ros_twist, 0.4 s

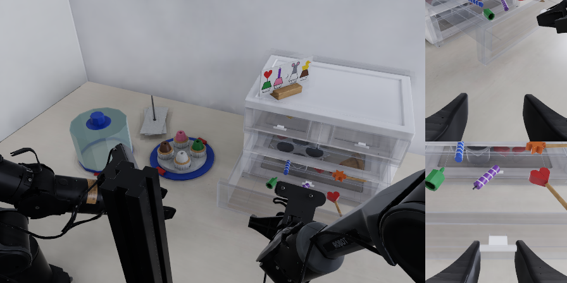R 271 -127 104, 82 0 -57, 1 -100 1, 28. L 184 115 151, 62 -61 -50, -70 -71 0, 45. Camera -199 -140 657, 72 30 -62, 38 -93 0

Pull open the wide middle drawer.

right_twist: {linear: {x: -0.001, y: 0.000, z: 0.000}, angular: {x: 0.00, y: 0.00, z: 0.00}}
right_gripper: {position: 0.017}
left_twist: {linear: {x: 0.000, y: 0.000, z: 0.000}, angular: {x: 0.00, y: 0.00, z: 0.00}}
left_gripper: {position: 0.046}
